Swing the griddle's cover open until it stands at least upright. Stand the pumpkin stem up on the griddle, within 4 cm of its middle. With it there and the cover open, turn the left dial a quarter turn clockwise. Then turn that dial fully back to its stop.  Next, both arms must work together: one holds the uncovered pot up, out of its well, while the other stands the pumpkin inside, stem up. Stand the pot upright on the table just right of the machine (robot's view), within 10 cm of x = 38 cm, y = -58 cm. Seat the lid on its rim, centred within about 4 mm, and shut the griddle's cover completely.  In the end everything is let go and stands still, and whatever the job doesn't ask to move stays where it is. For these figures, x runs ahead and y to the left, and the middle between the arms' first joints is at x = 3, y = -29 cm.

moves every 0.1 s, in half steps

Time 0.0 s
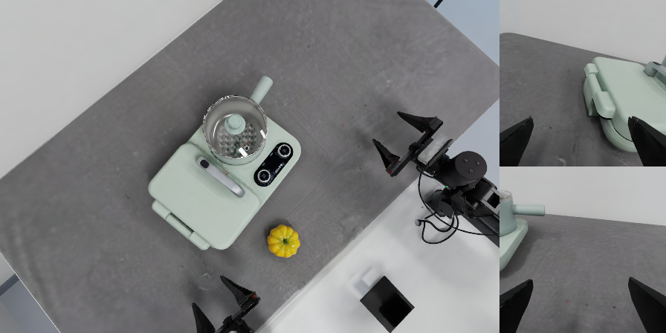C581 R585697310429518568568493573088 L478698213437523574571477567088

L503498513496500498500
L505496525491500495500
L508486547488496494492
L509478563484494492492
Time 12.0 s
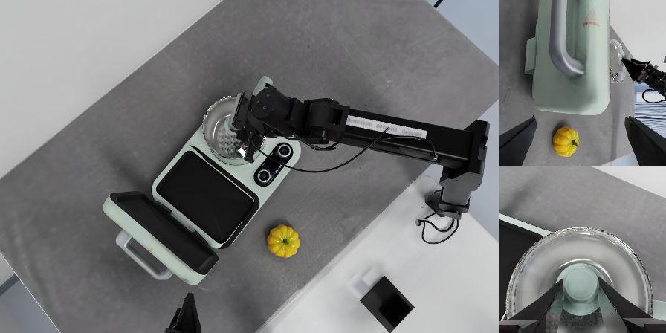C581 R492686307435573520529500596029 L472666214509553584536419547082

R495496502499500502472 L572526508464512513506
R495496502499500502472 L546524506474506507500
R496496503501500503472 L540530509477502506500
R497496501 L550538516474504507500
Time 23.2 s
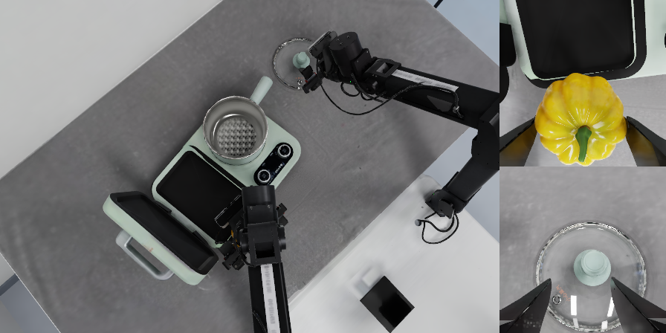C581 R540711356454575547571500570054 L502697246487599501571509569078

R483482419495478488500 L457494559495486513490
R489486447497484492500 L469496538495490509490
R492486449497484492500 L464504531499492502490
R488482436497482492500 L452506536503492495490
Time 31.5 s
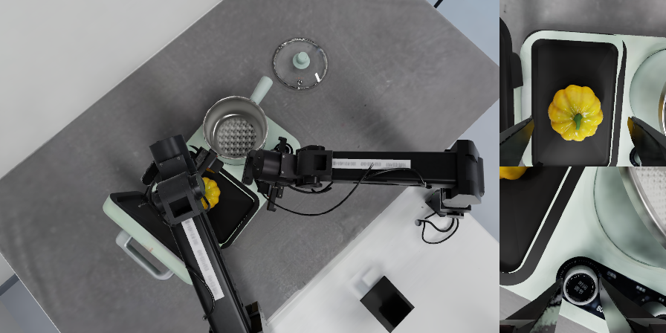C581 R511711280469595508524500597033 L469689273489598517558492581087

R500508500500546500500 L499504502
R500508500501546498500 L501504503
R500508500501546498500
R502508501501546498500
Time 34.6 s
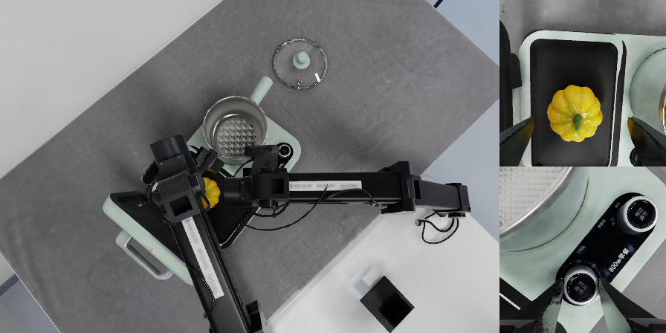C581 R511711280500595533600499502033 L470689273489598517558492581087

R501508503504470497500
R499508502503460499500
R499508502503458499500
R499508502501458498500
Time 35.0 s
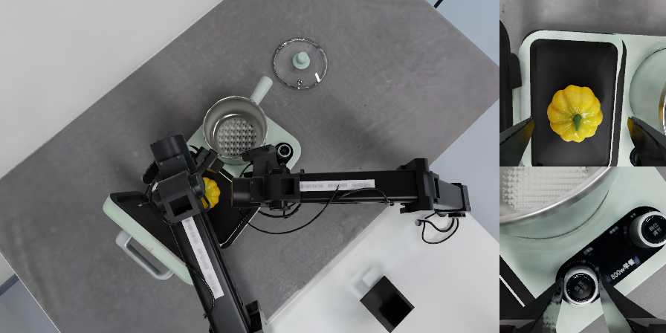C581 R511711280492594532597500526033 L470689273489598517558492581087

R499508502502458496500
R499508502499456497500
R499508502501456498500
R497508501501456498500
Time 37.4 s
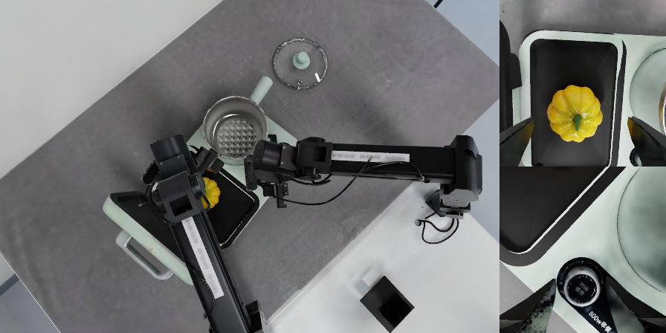C581 R511711280468595497491501600045 L470689273489598517558492581087

R502506501
R506492501
R511480501
R517462506500502500500
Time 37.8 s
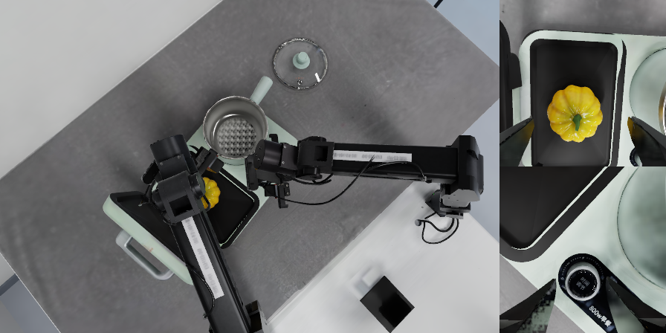C581 R512709280469595496491501600045 L470689273489598517558492581087

R520446510499502502500
R518454514491512504500
R517470511482520504500
R518478514475530505500
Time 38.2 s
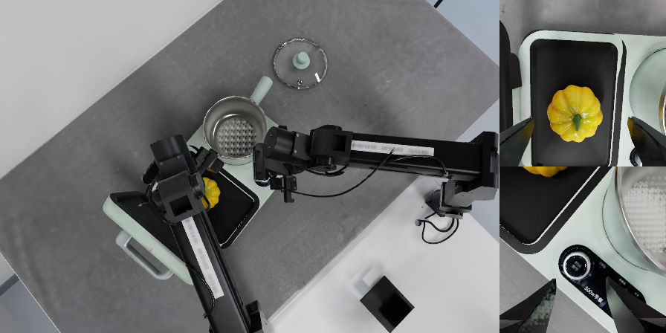C581 R515701282465594493499507600045 L470689273489598517558492581087

R520476514472534506500
R518472518473536509500
R515470519473536509500
R513474518472536511500
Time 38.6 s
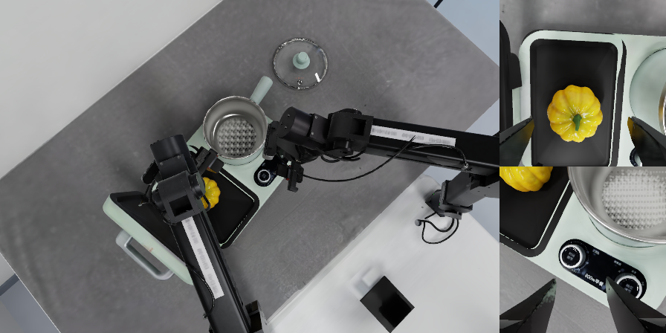C581 R519696285459590486521524595045 L470689273489598517558492581087

R512476517472536511500
R508480515472536511500
R504482513472534511500
R503484515472534511500
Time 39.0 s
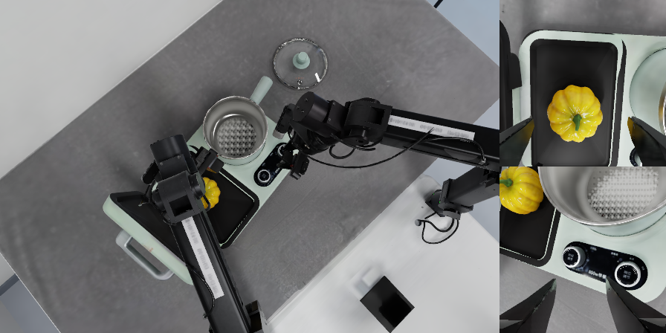C581 R521692288450585481539541582045 L470689273489598517558492581087

R500486518472536511500
R499486520472536511500
R498488521472536511500
R499488529472536511505
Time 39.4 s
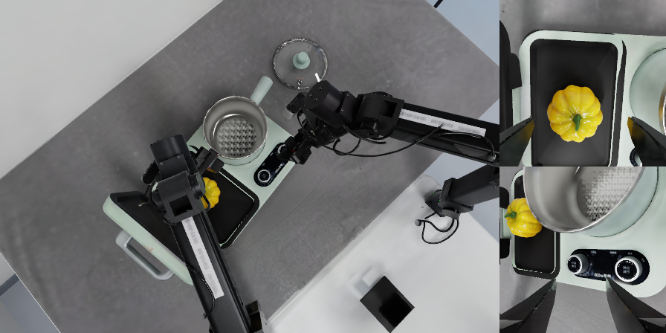C581 R522691291442579480552555566045 L470689273489598517558492581087

R497488532473536509505
R494490538475536510500
R494492539474536511500
R493496546474536511500
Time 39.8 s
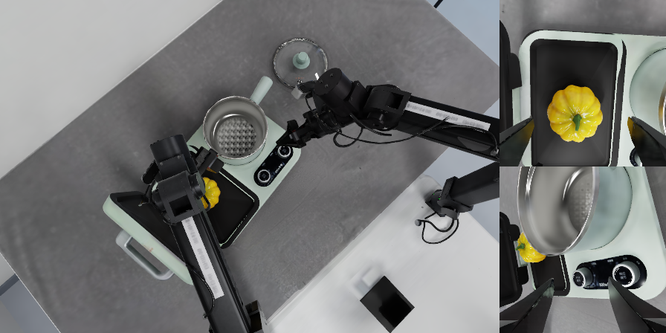C581 R521690299433572482562568539050 L470689273489598517558492581087

R490496546474534511500
R488500550472534511500
R484506553472536511500
R483512556473536509500
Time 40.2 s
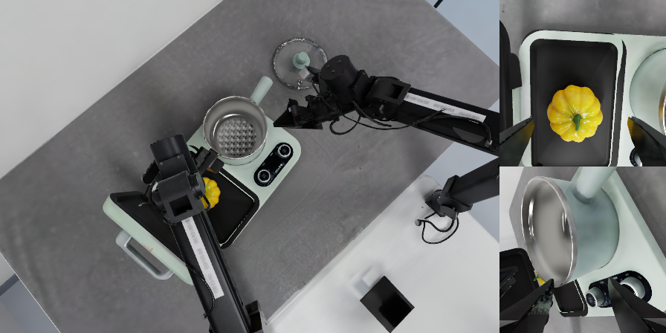C581 R520690307426565486564576515050 L470689273489598517558492581087

R481512560472536511500
R481512560475532510500
R483512552480528508500
R485510542483524507500
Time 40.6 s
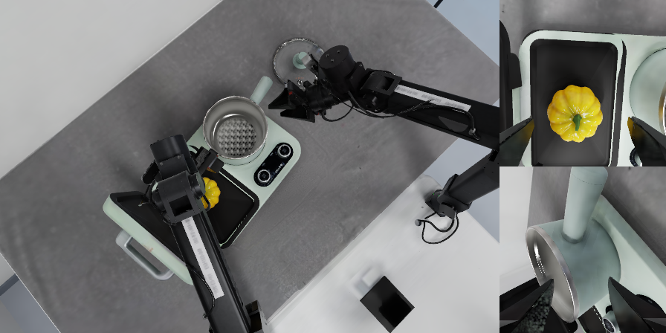C581 R516693318420559492560579488050 L470689273489598517558492581087

R488504528490514506500
R492506525491512504505
R491506522491512504505
R492506525494514504500
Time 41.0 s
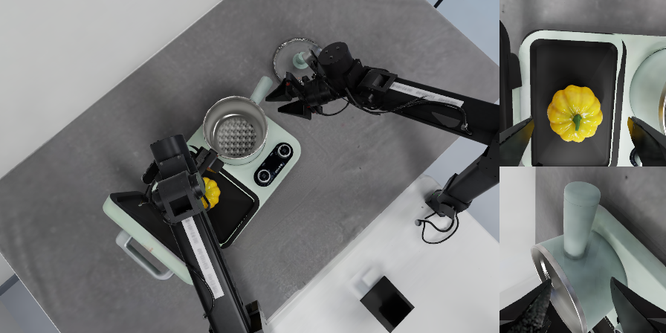C581 R515694322418557495557579478054 L470689273489598517558492581087

R493504523494512504500
R493504523494510504500
R495504520496508503500
R494504517496510503500
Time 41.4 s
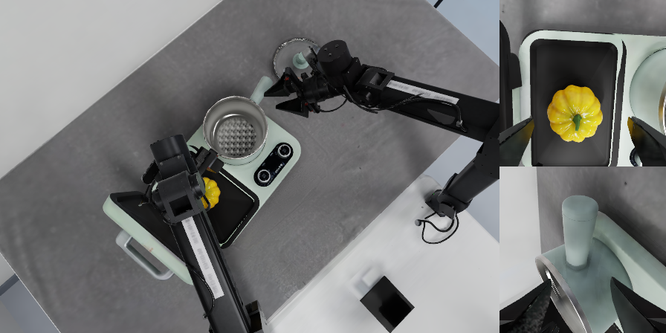C581 R514695324417556496555579473054 L470689273489598517558492581087

R495504520495512502500
R496504516496508503500
R498504513
R498502508
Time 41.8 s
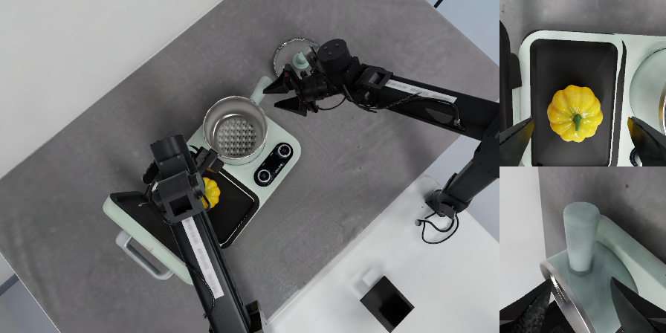C581 R513695326416555498552579469054 L470689273489598517558492581087

R499504506
R499504506
R499504506
R500502504
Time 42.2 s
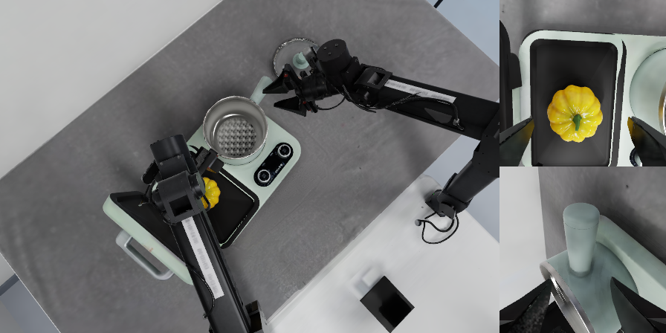C581 R513695326416555498552579469054 L470689273489598517558492581087

R500502504
R502502505
R500502504
R500502504
R500502504
R500502504
R500502504
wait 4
R490508502 L505510494498500499500
R480514503 L511518488495500497500
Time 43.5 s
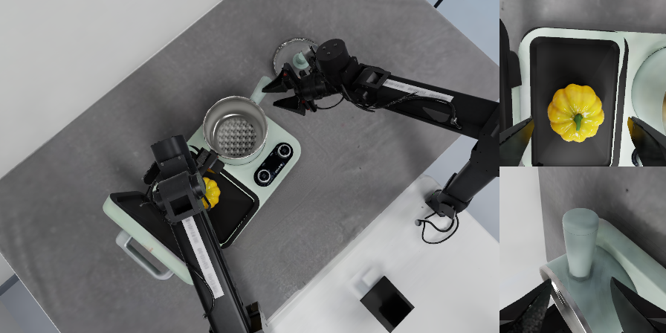C581 R512697327416555499552579468054 L470691272490598515558493581087

R462522503 L520530483488500496500
R450524501 L526540480485500495500
R450524497 L517544484487500495500
R455522495 L505538491492498498500
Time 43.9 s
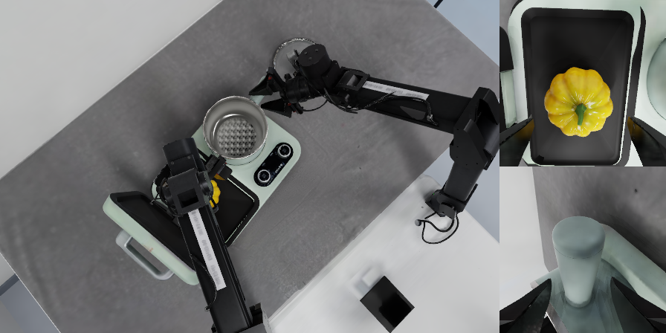C581 R504702327417555499553579468054 L474699269493600507559498581087

R464514495 L498538499496498500500
R471510492 L496540500494498499500
R483504494 L496536500
R493500496 L495532497496498500500
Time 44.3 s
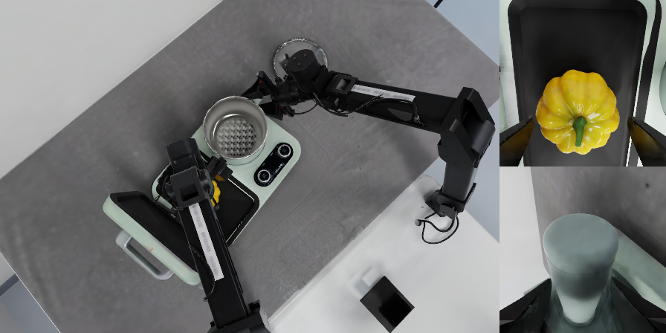C581 R500705326417555499552579468054 L474706269495600504559500581087

R496498498500502500460 L494518499498498499460
R496498498500500500460 L496508498498498499460
R497498496500500500461 L499502497497500501460
R499498497500500500475 L497502496499500502460
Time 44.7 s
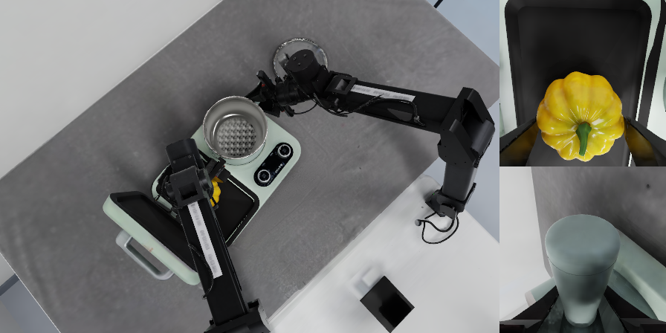C581 R500704327417555500552579468026 L474707269495600504559500581076

R499498497500498500475 L497502496499500502460
R499498497500498500475 L499502497499500502460
R500486496 L499490497
R499472497 L496476498501500503490
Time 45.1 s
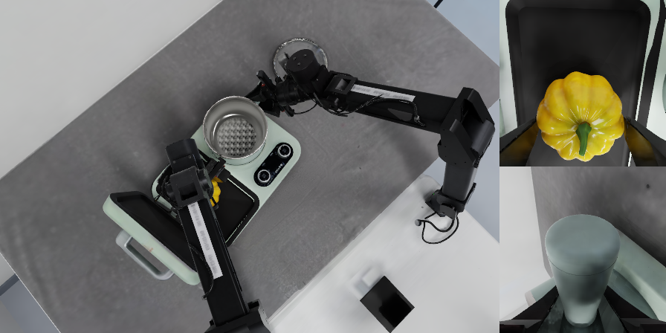C581 R500704327417556500553579468026 L474706269495600504559499581076

R500438496 L497442496507500504490
R501404494 L497416492511500505490
R518386469501486507490 L497390485520500510490
R527380446501474512490 L495380479522500514490
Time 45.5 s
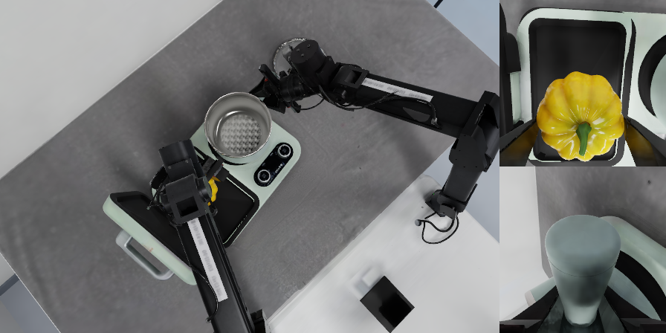C581 R503694325420560499557576469026 L473689269490598515559494581076

R534408425498466513490 L499398479522500514490
R536436420497464510490 L506422479520500513490
R537452422497464510490 L511434483520500513490
R534458425497464510490 L527438487521500508490
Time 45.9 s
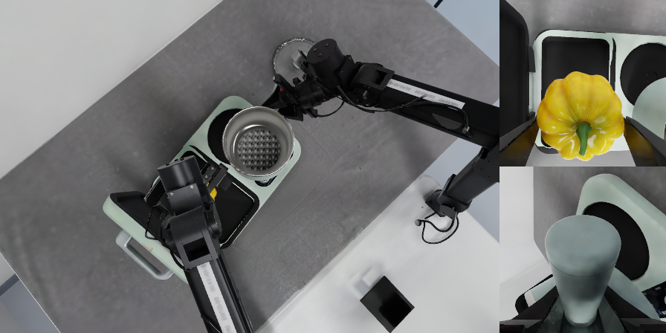C581 R511687314421560485562576478026 L475674265483594528560487579076

R529460425498462513490 L541442485517502502490
R529462425498462513490 L549444482514502498490
R517466444496472512490 L533466488508500497490
R516472443495472511490 L539470486508498497490
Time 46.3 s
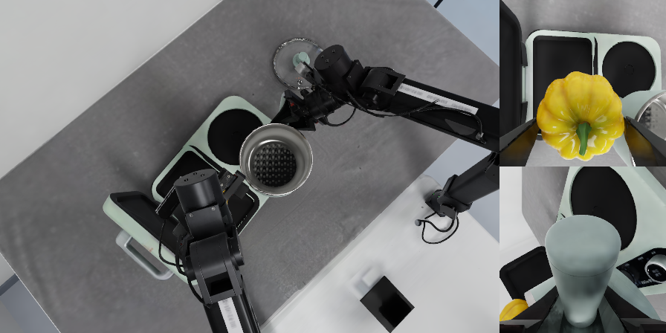C581 R516686305424559473564576488026 L483665263484592536561481577076

R521478437496470512490 L551466483508498497490
R528480422495464511490 L564454481513500497490
R517474439494472512490 L539468486507498499490
R515478440494472512490 L537474485505498498490
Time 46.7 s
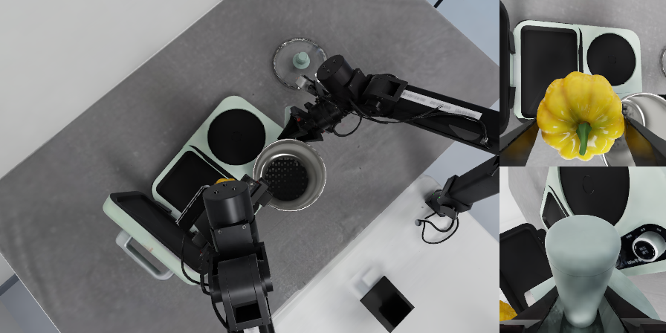C581 R521688296429560463565576497026 L493658260486590541562475575076

R520488434494468512490 L549472482507498499490
R527494420490464511490 L564462481510498498490
R519484436490472511490 L539474484507496499490
R516482443492474512490 L537478485507496499490
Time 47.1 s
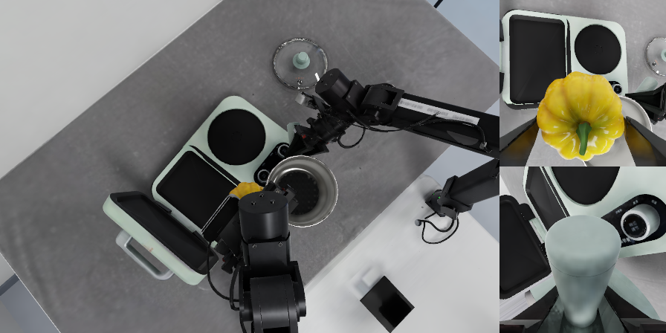C581 R525692288435560453565576507026 L503653258488588545562471573076

R516488438492474512490 L549472482509498500490
R521498428488470510490 L564464481513500497490
R516488443488476510490 L539474486508496497490
R509478460487482512490 L538476488508496497490
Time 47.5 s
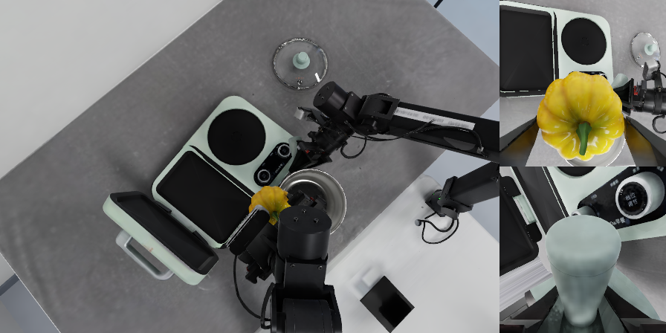C581 R528696280441560446564576514026 L514648255490586550562466571076

R506476467488486510490 L550474485510496498490
R506478462488484510490 L565468482514498498490
R504476466488486510490 L539476486512496499490
R503472472487490509490 L537482489513496497490
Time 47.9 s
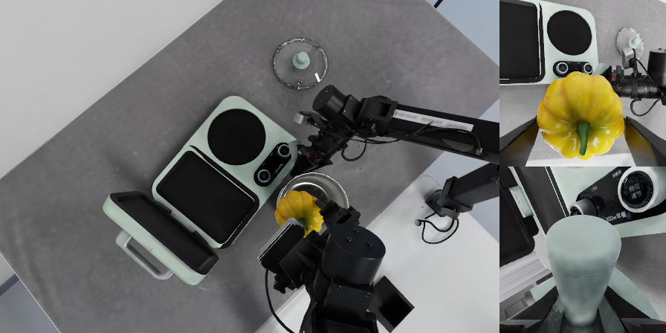C581 R529697278442560445562576517026 L525644253492583556562461568076

R501472476487492509490 L553486493517498497490
R501470476487492509490 L570484491521498495490
R500470478487492509490 L540484496515496497490
R500468478487492509490 L530500502511496496490
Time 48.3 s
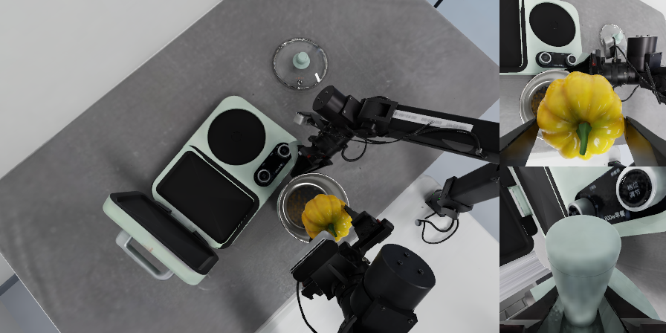C581 R529697278442560445562576517026 L536643251494578562562454564076

R500468478487492509490 L536514505511496496490
R500468478487494509490 L536530509494498495490
R500468478487494509490 L520536513477496493490
R499468479487492509490 L506558514465498494490
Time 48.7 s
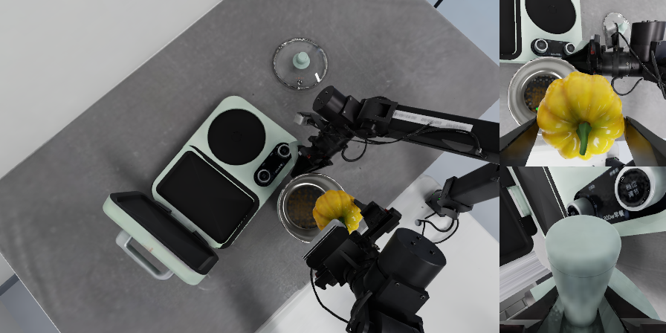C581 R529698278442560445563576517026 L542650254496583555560457568076

R499468479487492509490 L495566511463500493490
R499466479487492509490 L494548508474500494490
R499468479487494509490 L492536507482500495490
R499468479487494509490 L490532506486502497490
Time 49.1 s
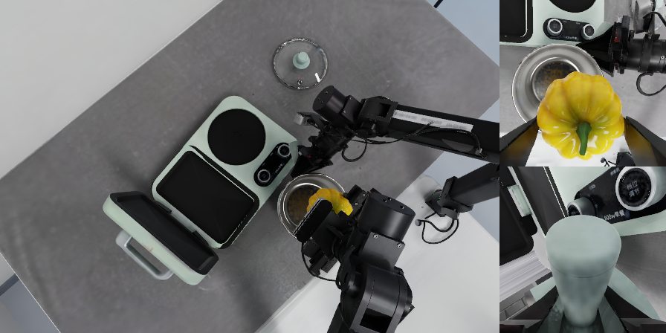C581 R529697278443560444563576517026 L541660257500592540557467575076

R499468479487494509490 L487532507487502498490
R499468479487492509490 L490528506489502499490
R499468479487492509490 L491522504491502500490
R500468478487494509490 L492518503493500501490
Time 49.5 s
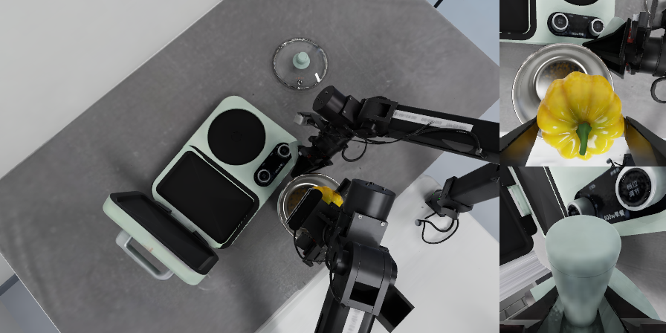C581 R529697278443560444563576518026 L539665258501594534557472577076

R499468479487494509490 L496508500
R499468479487494509490 L496508500496500500490
R499466479487492509490 L494510499
R499468479487492509490 L493512501496500500490
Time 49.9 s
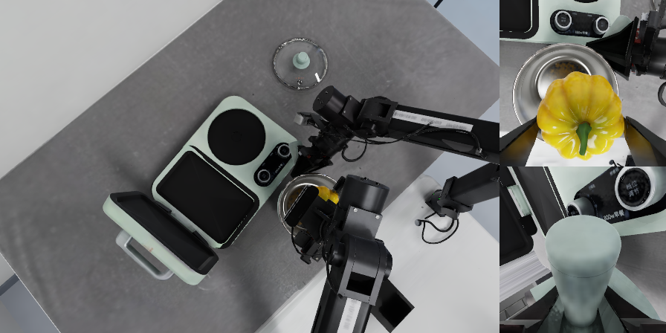C581 R529698278443560444563576517026 L539668259501595531557474578076

R499468479487492509490 L494512504
R499468479487494509490 L494508504498502499490
R499468479487494509490 L496504500
R499468479487494509490
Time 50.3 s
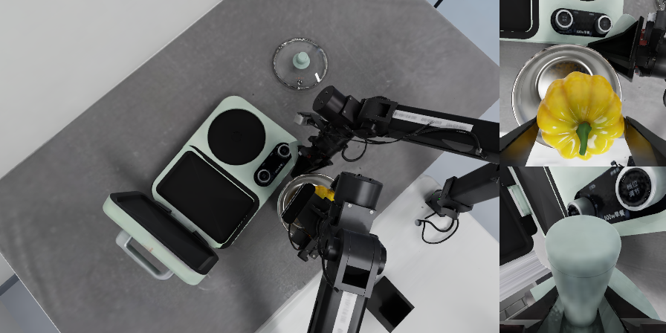C581 R529697278443560444563576517026 L538670259502596529557475578076

R499468479487494509490
R499468479487494509490 L498496499
R499468479487494509490 L498496499
R499468479487492509490 L498496499
R499468479487492509490 L498496499
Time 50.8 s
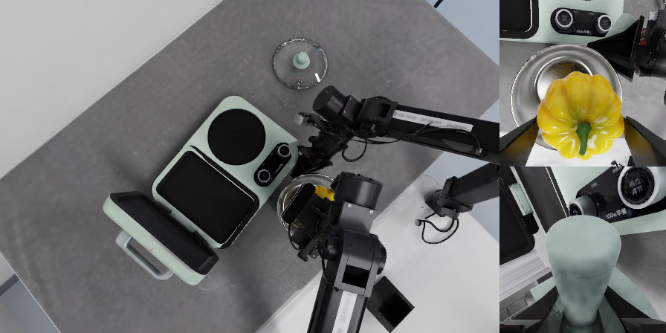C581 R529697278442559443562577517026 L538670259502596529557475578076

R500472482489494508490
R499474484490494506490
R499474484490494506490
R499474484490494506490
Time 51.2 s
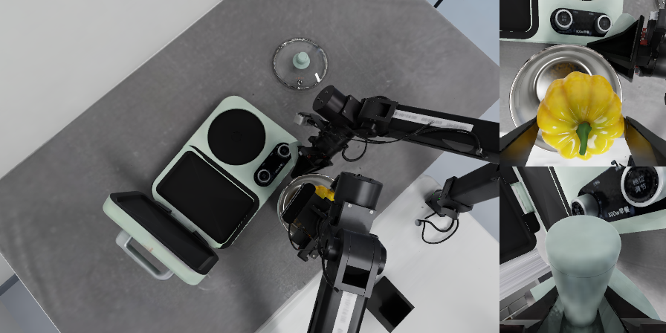C581 R529696277442559443562577516026 L538670259502596529557475578076

R499476484490494506490
R499476484490494506490
R499476484490494506490
R499476484490494506490
R500482487493496505490
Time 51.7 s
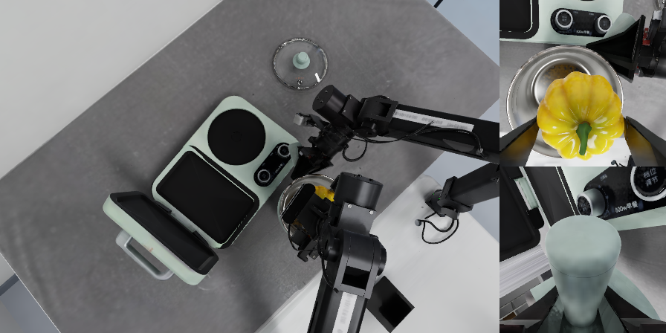C581 R529695276442556441561578515026 L538669259502596530557475578076

R501488494
R501494498
R501496498
R501496498
R501496498
R501496498
R501496498
R501496498
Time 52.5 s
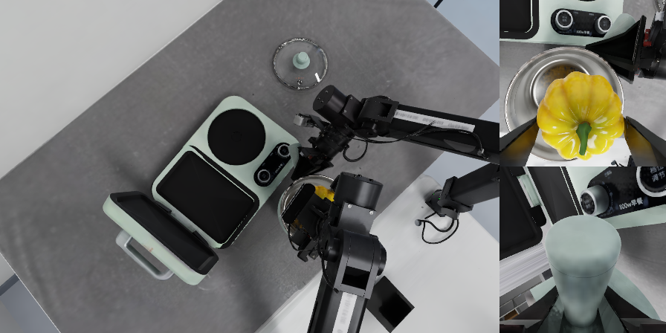C581 R529694276442555440560579515026 L538669259502595530557475578076

R501496498
hold
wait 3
L501514498495500502490
L502528496490500502490
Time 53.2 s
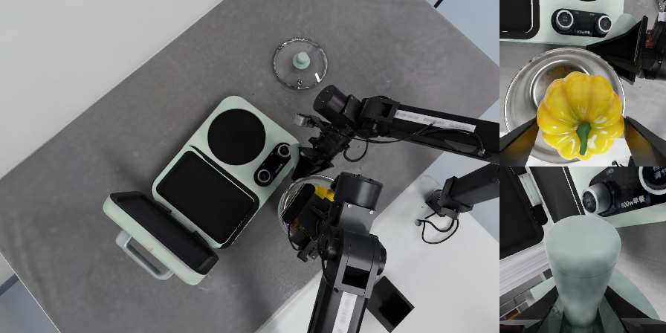C581 R529693275442555439559579515026 L538669259501596529557475578076

L504556493482500504490
L506576492477500506490
L507572495479500505490
L504566497479500505490
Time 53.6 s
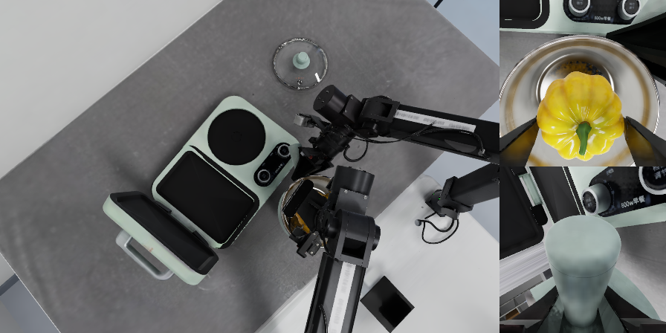C581 R529693276442555439559579515026 L538683257498599515559489580076

L503564499479498505490
L502560496482498504490
L500548496487498503490
L500534500492498503490
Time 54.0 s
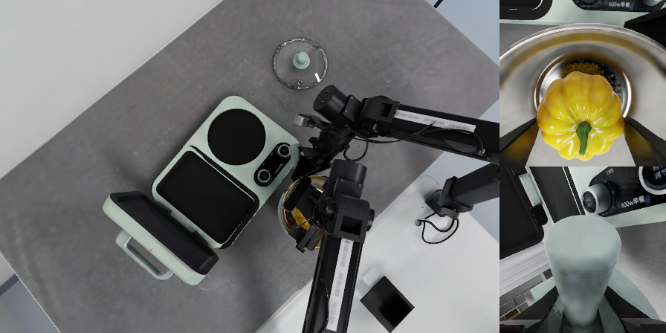C581 R529693276442555439559579515026 L538691257495600506559498581076

L500532500492498503490
L501524498495498502514
L501512498497498501512
L501506498498498499510
